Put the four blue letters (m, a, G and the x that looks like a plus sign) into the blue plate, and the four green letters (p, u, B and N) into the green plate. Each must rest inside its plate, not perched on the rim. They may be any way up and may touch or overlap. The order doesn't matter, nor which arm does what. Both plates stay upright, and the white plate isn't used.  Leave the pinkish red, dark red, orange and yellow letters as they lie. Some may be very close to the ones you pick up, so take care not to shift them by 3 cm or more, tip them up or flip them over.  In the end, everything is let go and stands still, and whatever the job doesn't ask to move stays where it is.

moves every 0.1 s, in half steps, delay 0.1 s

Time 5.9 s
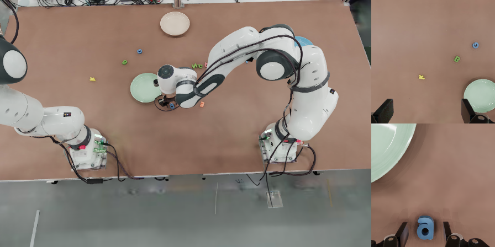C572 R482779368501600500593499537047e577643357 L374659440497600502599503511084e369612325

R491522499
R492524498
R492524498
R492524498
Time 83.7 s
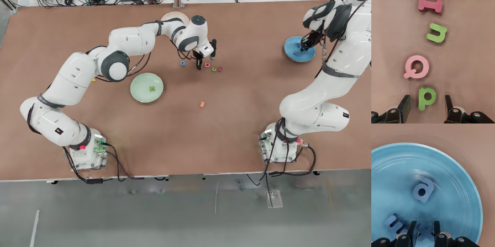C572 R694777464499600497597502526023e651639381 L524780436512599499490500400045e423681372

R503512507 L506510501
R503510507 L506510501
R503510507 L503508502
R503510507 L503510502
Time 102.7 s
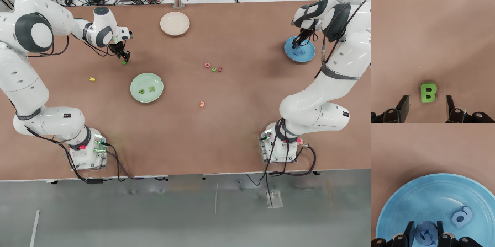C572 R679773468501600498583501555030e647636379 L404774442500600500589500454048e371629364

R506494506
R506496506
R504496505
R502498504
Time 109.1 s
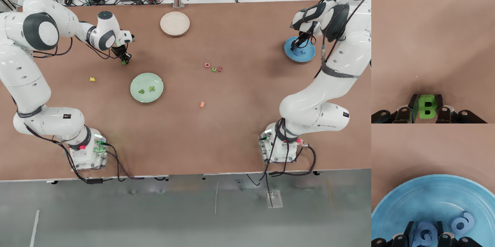C572 R680778469500600500583500556030e648639381 L405782443499600500589501454024e372634369

L500494493
L500494493
L500494493
L500494493
L500494493
L500494493
L499494495
L499494495
L500494496
L500496496
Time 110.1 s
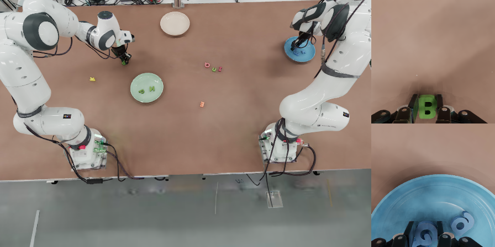C572 R680778469500600500583500556030e648639381 L404782443499600500589501454024e372633369

L500496496
L500496496
L500496496
L500496496
L500496496
L500496496
L498496496
L498498496
hold
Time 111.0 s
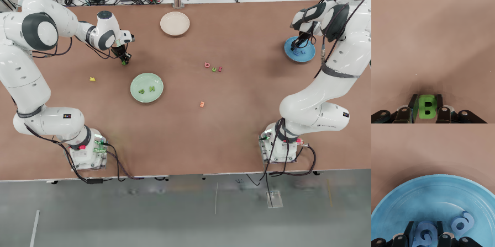C572 R680778469500600499583500556030e648639381 L404781442500600500589500454024e371633368

hold
hold
hold
hold
R500504500 L502494501
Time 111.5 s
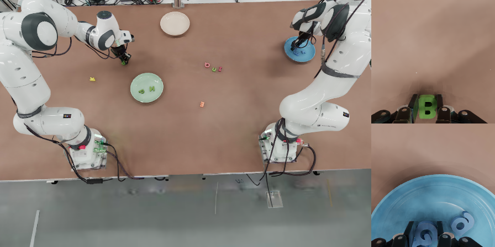C572 R680778469500600499583500556030e648639381 L404781442500600500589500454024e371633368

R500510500 L502486501
R500514500 L502456501
R500518500 L500426500
R500518500500500500514 L504402493
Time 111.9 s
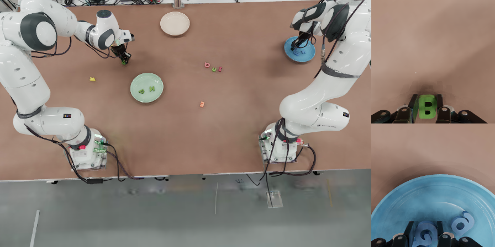C572 R680778469500600499583500556030e648639381 L405778442501600499589499454024e371631365

R500518500500500500514 L507388485
R500518500500500500514 L529412456
R500516500500500500509 L548440431
R501500505 L578474398
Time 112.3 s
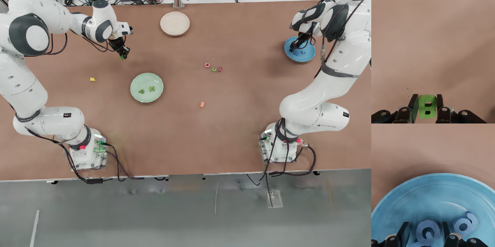C572 R679780468500600498583501556044e649639382 L409763439501600500588499453024e372624356

R503486507 L599494375
R503456507 L613512363503496502490
R503426507 L624520360506494501490
R493398500 L615532371506494501490
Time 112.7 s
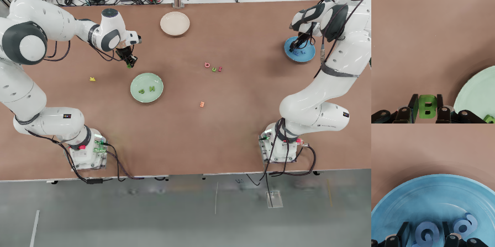C572 R680779469500600499583501556045e648639382 L422763421500600498588499452024e376620349

R483376490503498499500 L606540382507494500490
R445390474501494498500 L580538417507496500490
R415414458501490498500 L558536446507496500490
R371450439500486500500 L535526481506496501490
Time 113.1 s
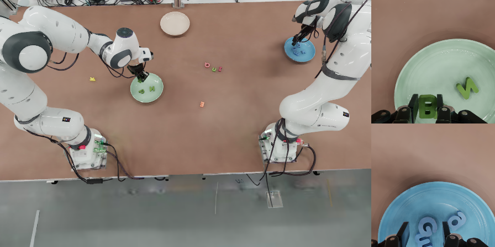C572 R675766471499600500581501558045e645633377 L438769400500600498588499453024e381619345

R341474423498484499500 L522518502505496499490
R323486417499482497500 L518514513
R322486416503480495500 L516512516
R323484417506480494500 L514512515
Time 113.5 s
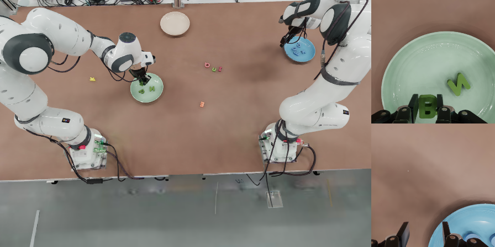C572 R649766464498600497575504566045e638628371 L439770399500600499588500453024e382619345

R329480416506480494500 L514514515
R332478418506480494500 L514514515
R336478420506480494500 L514514515
R338480424506478494500 L514514515
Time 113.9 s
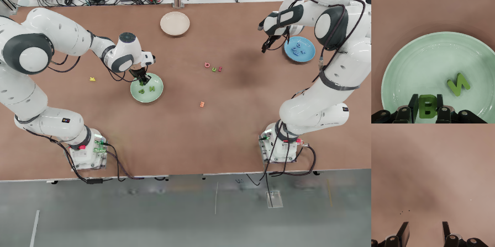C572 R620766455498600497567504574045e629624366 L439770399500600499588500453024e382619345

R339482426507478497500 L514512515
R338484428507480497500 L512512512
R339484431508480495500 L512508507
R340486432508480495500 L512504507
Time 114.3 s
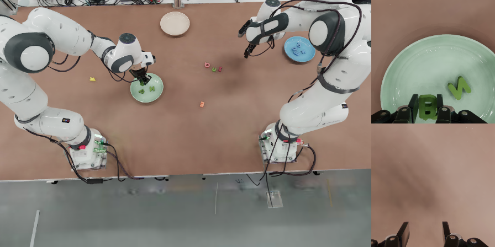C572 R596767446498600496559504581045e623623363 L439771399500600500589500454024e382620346

R341488435508478495500 L511502509
R343500438507478497500 L511500509
R344514446507480497500 L511500509
R359532459505482499500 L509502508
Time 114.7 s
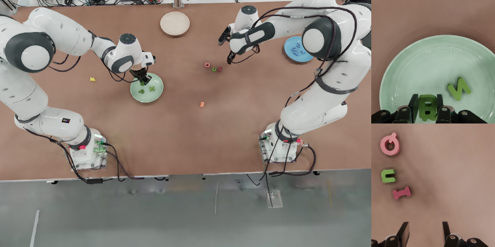C572 R566767434500600497547503588045e615624362 L439771399500600500589500454024e382620346

R372548472505486499500 L508502507
R411548489504490500500 L508502507
R442540500504494500500 L508502507
R473522510506498501500 L508502507
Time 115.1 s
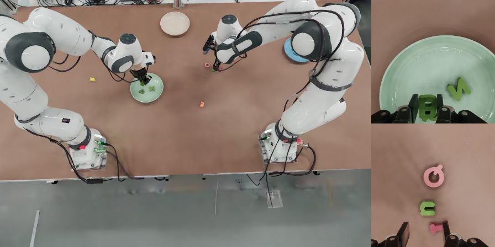C572 R549774428501600496541503591045e608627365 L439771400500600500589500454024e383620347

R490506513507500500500 L508502507
R497494512507500500500 L509502505
R501488510507500500500 L507502504
R501488510507500500500 L503500502
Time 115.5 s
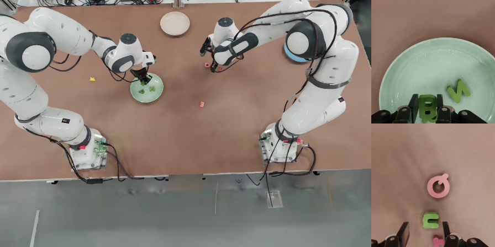C572 R548776429500600496540503592045e606629368 L440771400500600501589500454024e383620347

R502488508507500500500
R503490507507500500500
R503490507507500500500
R503490507507502500500
R503490507507502500500
R503490507507502500500
R503490507507500500500
R503490507507500500500
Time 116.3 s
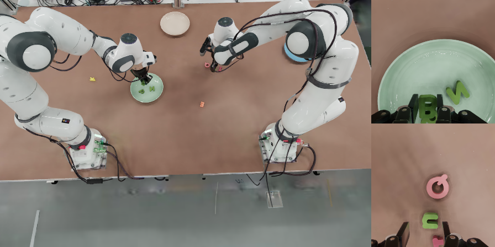C572 R548775430500600497540502592045e606629368 L440771400501600501589500454024e383620347

R502490504
R503490502
R503490502
R503490502
R503490502
